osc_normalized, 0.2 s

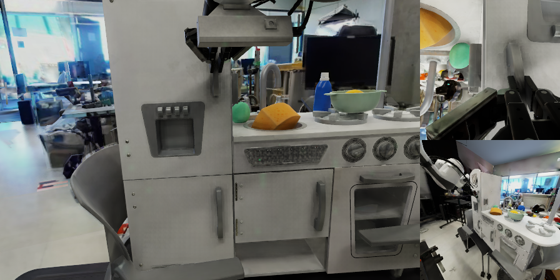R 763 206 242, 76 -11 -64, 15 99 0, 13. Camera 207 406 231, 92 -30 -24, -32 -95 -4

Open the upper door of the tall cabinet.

[-0.121, 0.072, 0.000, 0.000, -0.001, -0.056, 0.99]
